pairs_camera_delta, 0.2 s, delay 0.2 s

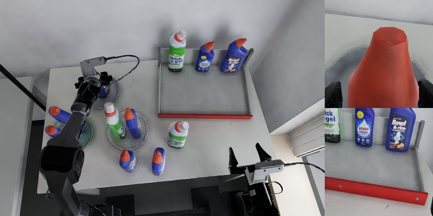R 291 147 813, -13 -81 57, 99 -14 2, 94. L -280 -124 965, -18 -32 93, 97 -24 10, 65. Camera 974, 0 -39 -92

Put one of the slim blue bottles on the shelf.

R: position x=+0 y=+0 z=+0 | L: position x=+0 y=+0 z=+0 grip=-49
